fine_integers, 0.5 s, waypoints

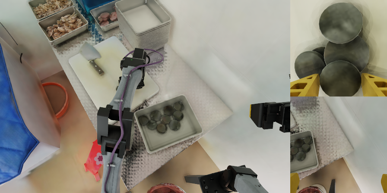R 176 -279 357, 63 -14 -76, -15 -99 5, 93. L 495 75 46, 25 22 -94, 12 -97 -19, 44. Camera 93 85 750, 43 -10 -90, -22 -97 0
17604,-27941,35746,28484,-1917,10389,9300,49509,7495,4589,-29035,-1328,-3956,4434

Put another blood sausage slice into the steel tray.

17583,-27946,35723,28492,-1942,10361,9300,48505,4425,13817,-29868,1201,-6336,3994
